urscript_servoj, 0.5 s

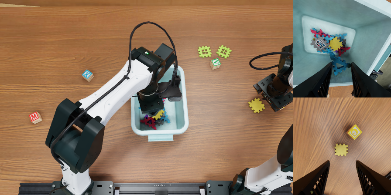R joints -19 101 69 -56 5 40, 299 -371 85, 1 -10 -99, -86 -50 4, 59. L joints -36 110 89 -73 9 40, 258 26 122, -16 -8 -98, -96 -24 17, 42. Camera 13 33 896, 34 1 -94, 0 -100 -1
servoj([-0.3276, 1.7661, 1.2076, -0.9695, 0.0823, 0.7000]) # right
rq_move(102) # right
servoj([-0.6263, 1.9284, 1.5527, -1.2820, 0.1510, 0.6909]) # left
rq_move(146) # left

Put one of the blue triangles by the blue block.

servoj([-0.3298, 1.7297, 1.2291, -0.9728, 0.0766, 0.6984]) # right
rq_move(100) # right
servoj([-0.5296, 1.7371, 1.4579, -1.2135, 0.0912, 0.7909]) # left
rq_move(163) # left
